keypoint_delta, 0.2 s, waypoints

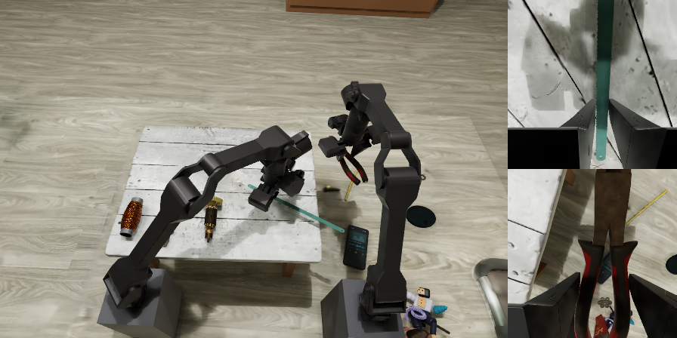R 306 769 586, 2 100 -6, 94 0 34, 40. L 70 804 469, 0 100 -1, -48 -1 -88, 10. Camera 1140, 2 82 57, 100 -2 0

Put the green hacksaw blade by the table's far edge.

R500500500538500514462500487 L500496500507500509497500491
